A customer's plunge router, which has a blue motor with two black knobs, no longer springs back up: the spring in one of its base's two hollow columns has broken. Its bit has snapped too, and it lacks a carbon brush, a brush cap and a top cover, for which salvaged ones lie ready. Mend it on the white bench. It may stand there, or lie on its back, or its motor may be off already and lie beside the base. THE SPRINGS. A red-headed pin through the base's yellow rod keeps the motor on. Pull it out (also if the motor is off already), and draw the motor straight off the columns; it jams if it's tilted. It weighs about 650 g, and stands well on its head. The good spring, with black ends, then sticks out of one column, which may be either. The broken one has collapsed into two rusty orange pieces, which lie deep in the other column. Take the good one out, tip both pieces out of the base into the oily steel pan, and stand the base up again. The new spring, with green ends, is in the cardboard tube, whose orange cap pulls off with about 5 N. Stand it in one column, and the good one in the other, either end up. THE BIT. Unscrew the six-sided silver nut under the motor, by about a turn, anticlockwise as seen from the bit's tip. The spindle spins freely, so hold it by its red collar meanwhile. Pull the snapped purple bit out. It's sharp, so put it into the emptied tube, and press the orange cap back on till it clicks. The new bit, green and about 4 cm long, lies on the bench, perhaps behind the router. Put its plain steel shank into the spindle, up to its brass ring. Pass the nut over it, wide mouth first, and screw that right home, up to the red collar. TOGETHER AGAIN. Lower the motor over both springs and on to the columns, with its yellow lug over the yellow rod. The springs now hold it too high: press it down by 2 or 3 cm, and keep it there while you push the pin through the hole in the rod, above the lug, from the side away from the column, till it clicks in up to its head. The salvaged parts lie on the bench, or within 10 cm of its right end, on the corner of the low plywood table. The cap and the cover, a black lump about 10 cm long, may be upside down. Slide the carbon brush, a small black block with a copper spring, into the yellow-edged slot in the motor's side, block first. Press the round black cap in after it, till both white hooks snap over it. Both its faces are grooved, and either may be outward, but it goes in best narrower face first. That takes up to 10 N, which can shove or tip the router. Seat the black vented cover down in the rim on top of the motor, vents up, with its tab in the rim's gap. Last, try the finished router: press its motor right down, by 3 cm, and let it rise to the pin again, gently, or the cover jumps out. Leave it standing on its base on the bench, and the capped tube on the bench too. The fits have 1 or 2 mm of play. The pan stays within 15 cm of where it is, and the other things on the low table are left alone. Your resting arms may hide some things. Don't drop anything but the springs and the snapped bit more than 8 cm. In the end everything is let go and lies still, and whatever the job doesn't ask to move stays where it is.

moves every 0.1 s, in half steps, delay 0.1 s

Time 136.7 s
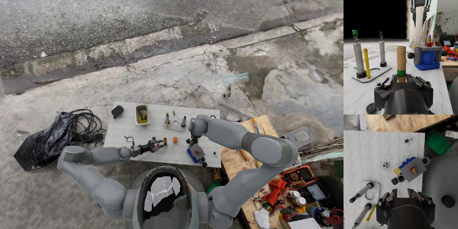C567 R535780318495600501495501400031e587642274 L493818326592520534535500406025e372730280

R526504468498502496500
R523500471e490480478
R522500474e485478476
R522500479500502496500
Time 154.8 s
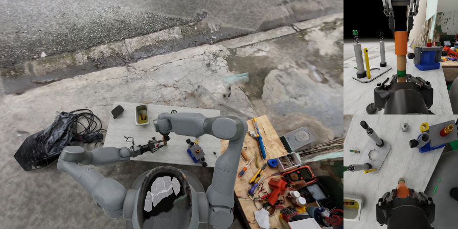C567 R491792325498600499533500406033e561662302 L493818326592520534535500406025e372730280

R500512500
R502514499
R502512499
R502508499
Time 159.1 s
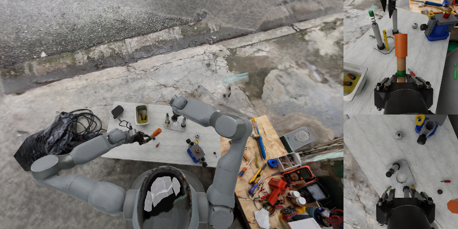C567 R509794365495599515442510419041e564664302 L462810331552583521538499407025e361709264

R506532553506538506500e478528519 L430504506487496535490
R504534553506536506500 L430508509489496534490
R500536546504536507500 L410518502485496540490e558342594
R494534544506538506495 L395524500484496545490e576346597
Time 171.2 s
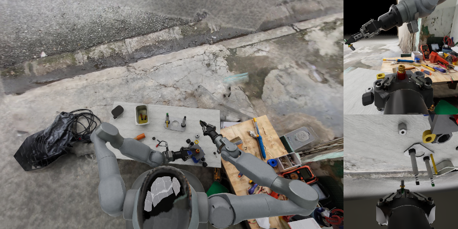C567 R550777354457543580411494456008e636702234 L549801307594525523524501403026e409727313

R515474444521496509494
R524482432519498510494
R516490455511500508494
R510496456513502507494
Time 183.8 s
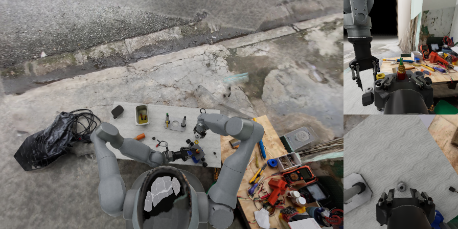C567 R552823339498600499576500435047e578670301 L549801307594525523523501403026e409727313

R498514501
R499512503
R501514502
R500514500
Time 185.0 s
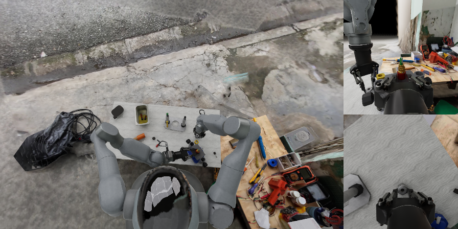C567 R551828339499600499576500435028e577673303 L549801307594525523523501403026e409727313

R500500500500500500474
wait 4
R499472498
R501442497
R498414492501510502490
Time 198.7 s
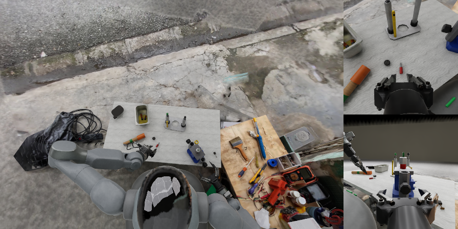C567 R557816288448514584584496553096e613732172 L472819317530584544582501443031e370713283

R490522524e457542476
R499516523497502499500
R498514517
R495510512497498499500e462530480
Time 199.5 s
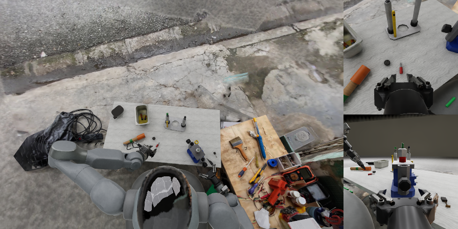C567 R555822294446519582584498555096e602743167 L472819317530584544582501443031e370713283

R496504509e463526486
R502500508
R502502504
hold
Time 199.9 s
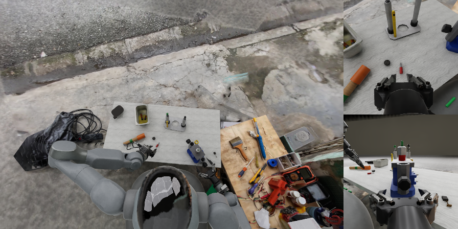C567 R554823295447520582584499555096e598746166 L472819317530584544582501443031e370713283

hold
hold
hold
R488506520500498500500 L507518508
R479512537 L510530515
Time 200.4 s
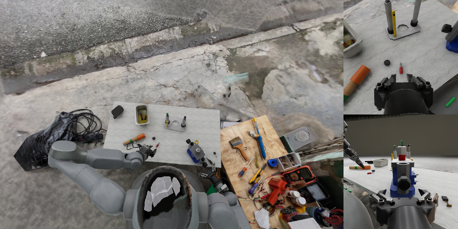C567 R554824296446520582584499555096e597747166 L472820317530585544582501443031e370713283

R481506531500498500500 L507526517500498500500
R485508522e469532501 L505520518
R485508522e461536499 L509520516
R489502526 L508518514
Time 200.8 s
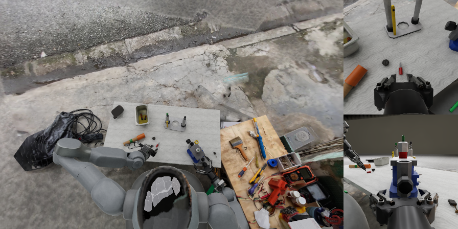C567 R550826301445521581582499557096e595753169 L474825319530585544583500444031e373715287

R494502515 L503510510
R494504510 L503508510
R493506508e474518498 L506508511
R492502511e471520497 L506508511
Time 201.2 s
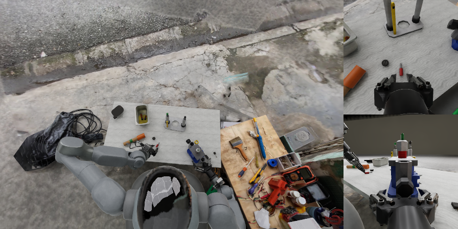C567 R548826304445521581583499556096e591757169 L474827320529585544583500444031e375717288

R496500514 L505508509
R497502511 L505508509
R494504510 L505508509e502512499
R495504507e479514500 L503506510e501510497
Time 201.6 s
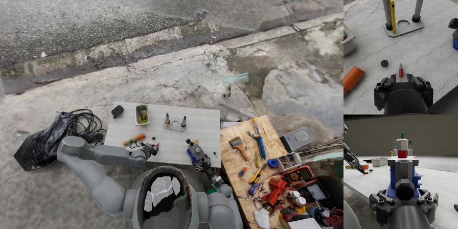C567 R547827307445521581583499556096e588760170 L475829321529585544583500444031e376718290

R497500504e483510498 L501502506
L499500507
R503500501500500500460 L501500506500500500470
R501500502500500500460 L501498506500500500470
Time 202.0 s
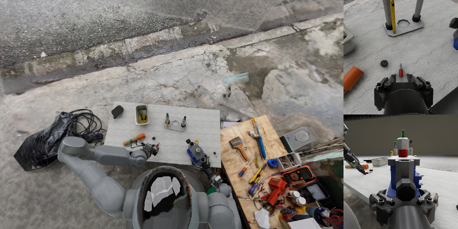C567 R547827307445521581583499556091e586761170 L475830321529585544583500444025e376719289

R501498502500500500460 L501498506502500499481
R501498502500500500460 L501498506502500499491
R501500502500500500460 L500498504502500499491
R500498500500500500460 L501500502500500500491
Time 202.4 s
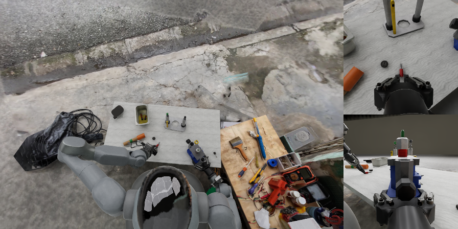C567 R547827307445521581583499556081e586761170 L475830321530585544583500444010e376719289

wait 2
L502498504
L502498504
L502500504
L502500504
L500498504
L500498504
L500498504
L500500504
L500500504
L500498504
hold
R499468503 L500468504
R499438503502500499490 L500440504
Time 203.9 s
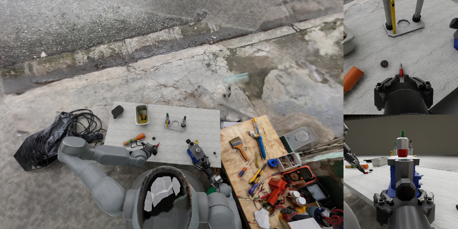C567 R547827307445522581583499556081e586761169 L475829321529585543583500444010e376718289

R492420518517494489490 L505452504
R486420533527488478490 L507482501
R485436535529486477490
R486444537530486476490
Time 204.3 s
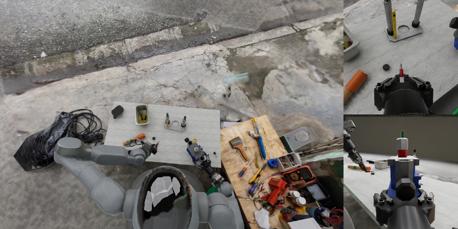C567 R545816309443520580579486560081e588758168 L475823322529585544583500444010e374715287

R485452535530486476490
R485450535530486476490
R486450537529488477490
R486450537529488477490
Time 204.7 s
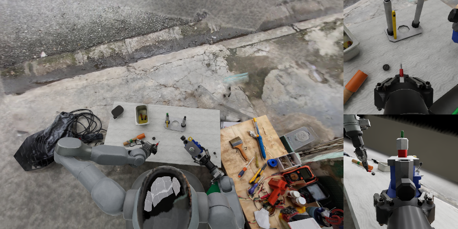C567 R542808315438515577567460562081e590762173 L475822322529585544583500444010e374715287

R485450535530486476490
R485448535531486478490
R486448537531488478490
R486450537529488477490
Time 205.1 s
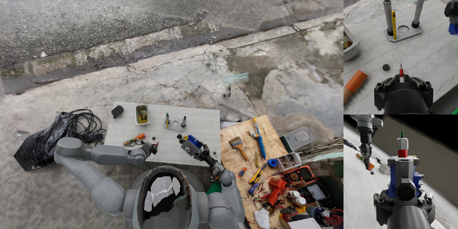C567 R539800321432512573552438559081e592766179 L475822322530585544583500444010e374715287

R485450535530488479490
R485448535531488478490
R485450535532488480490e526508543
R484448534533490482490e531506544
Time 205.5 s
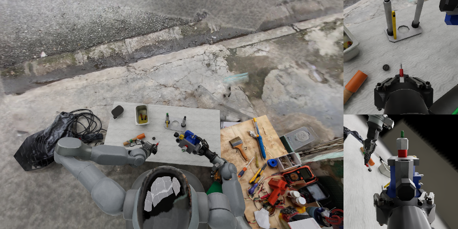C567 R536793328428510568534419548081e594770186 L475822322530585544583500444010e374715287

R483454532533490482490
R483456532534490483490
R487450535536492487490e519510547
R487450535534492488490e529500548
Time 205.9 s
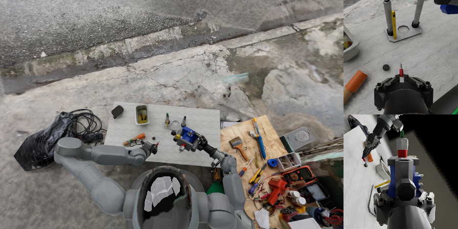C567 R533785334424505564518406529081e597772195 L475822322530585544583500444010e374715287

R484458529533490484490
R486456533534492483490
R487452535533492486490e529496553
R486452533534492488490e538488557
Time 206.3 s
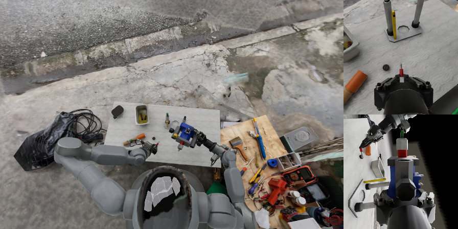C567 R529777339420500559505400507081e600774204 L475822322530585544583500444010e374715287

R487460530535492485490
R484464529535492485490
R485458531535494490490e517496552
R485456531535494490490e520492553
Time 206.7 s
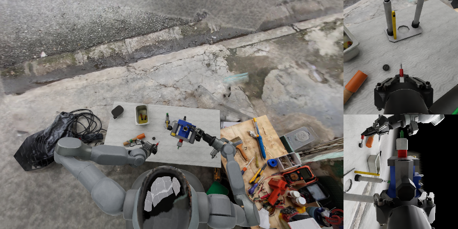C567 R526770345416496554493402482081e604773214 L475822322530585544583500444010e374715287

R485466527536494487490
R486464528537496489490
R486462528536496491490
R486462528537494493490
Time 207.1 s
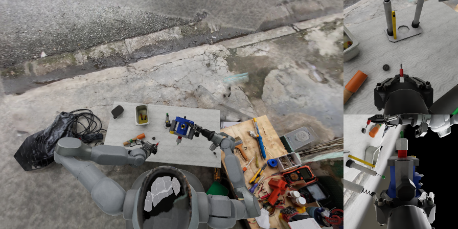C567 R523765349413492548484411458081e606773224 L475822322530585544583500444010e374715288

R487468526533496493490 L512482518500490500491
R489472522528498494490e473520533 L527464537500478500491
R489474517527498495490e465526528 L539452547502478499491e537518539
R491466521527498499490 L538454545500478500491e539518538
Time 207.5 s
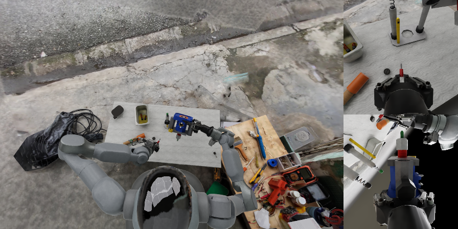C567 R520762353410490543480423439081e603775231 L478818326525585546588500453010e378716292

R493466520529498498490 L536458549500476500491
R492472518526498497490e467518532 L536458549502478499491
R489476517526498497490e458524532 L532456551502478499491
R491468521530498500490 L533456552502476499491
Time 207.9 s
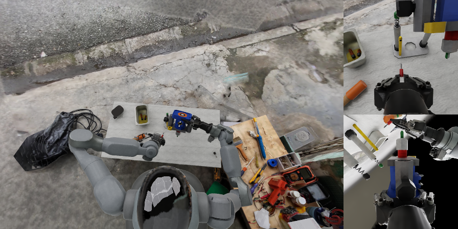C567 R518759355409486539478436426081e599777237 L486809334516586549595500468010e387718301

R492468518529498498490 L535456551502476499491
R487474518529498495490e465514540 L519476531502486499491
R484474520536496494490e453516548 L506492515
R485462527540496498490 L496502505
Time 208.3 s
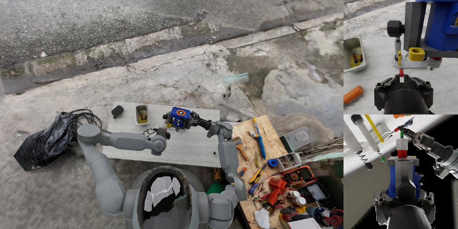C567 R515757358407484534477454414081e594779244 L491802341511585551598499480010e395718307

R488462527541496496490 L496502505e507478508
R485472522537496493490e462502555 L496502502e508472510
R483474523537496493490e452506554 L497502504
R485466527539498497490 L498504501
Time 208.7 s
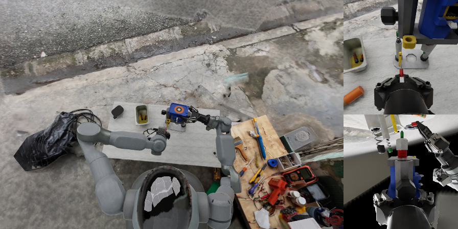C567 R512753362405481525479480404081e588780254 L491802342511585552598500480010e396714308

R487464526538498495490
R490478515523498496490e469498535 Le506480506
R495494507507498501490e468506517 Le508476507
R500500504 L497500504
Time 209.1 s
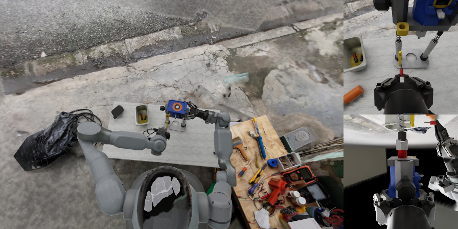C567 R510750365404481519480500402081e582779262 L491802342511585551598499480010e397713309

R502506504
R501506502
R499504503 Le507482505
R499502503 Le508480507
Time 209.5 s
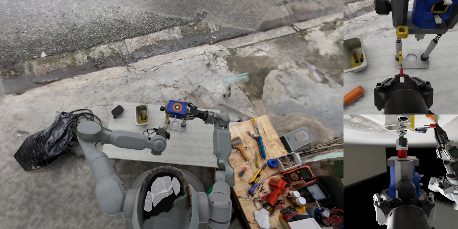C567 R510753365404480520480500402081e580780262 L491803342511585551598500480010e397711309

R499502503
R498502501
hold
R498494501
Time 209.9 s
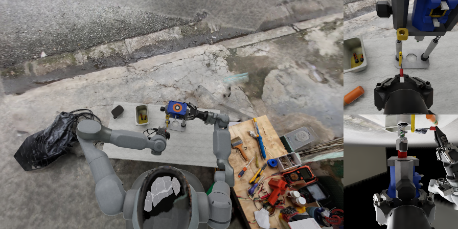C567 R510754365404480520480500402081e580780262 L491803342511585552598500480010e398709310

R498492501
R498492501
R498492501
R498492501
R498492501
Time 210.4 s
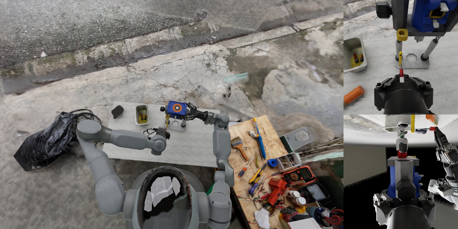C567 R510755365404480520480500402081e580780262 L491803342511585552598500480010e398709310

R499492503
R501494502
R501494502
R500494500
R500494500
R501494502
R501494502
R500494500
R500494500
R501494502
R499502503 L500500504
R497510504499500498490 L501500511501502502491
R496522502 L501500515
R498530501 L501500515
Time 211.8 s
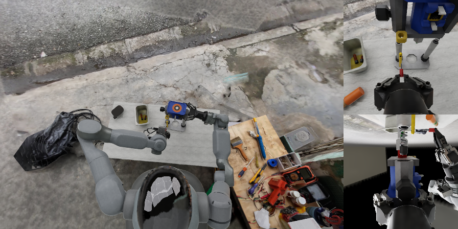C567 R509756365404480519480500402081e579780262 L491803343510585552598500480010e398709310

R501534502 L499500510
R498532501
R498526501 Le501486502
R499514498 Le501484502
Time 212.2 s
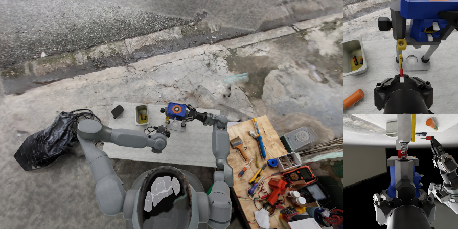C567 R509762366404480520480500402081e579780262 L491803345510585552598500480010e398708310

R500512500
R500512500
R498512501
R498512501
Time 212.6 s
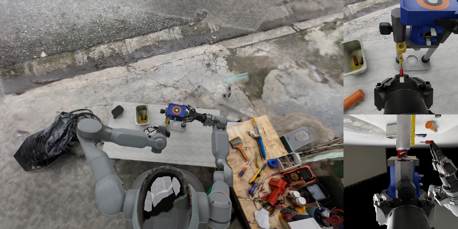C567 R509765366404480520480500402081e578781262 L491803345510585552598501480010e399707311

R500512500
R500512500
R500508500 Le503486501
Le503486501
